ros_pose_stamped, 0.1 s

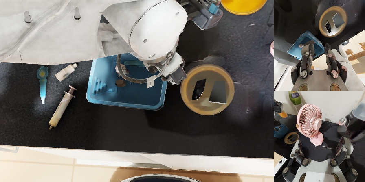R 349 -450 165, 89 36 -28, 37 -93 -4, 120. L 362 -117 103, 3 -2 -100, -73 -68 -1, 31. Camera 150 -209 699, 27 24 -93, 7 -97 -23
right_pose: {position: {x: 0.3493, y: -0.4498, z: 0.1649}, orientation: {x: -0.788, y: -0.136, z: -0.586, w: 0.128}}
right_gripper: {position: 0.1202}
left_pose: {position: {x: 0.3622, y: -0.1166, z: 0.1034}, orientation: {x: 0.917, y: -0.399, z: 0.018, w: 0.003}}
left_gripper: {position: 0.0308}

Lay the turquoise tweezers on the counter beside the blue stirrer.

left_pose: {position: {x: 0.3630, y: -0.0798, z: 0.1031}, orientation: {x: 0.857, y: -0.515, z: 0.010, w: 0.000}}
left_gripper: {position: 0.0369}
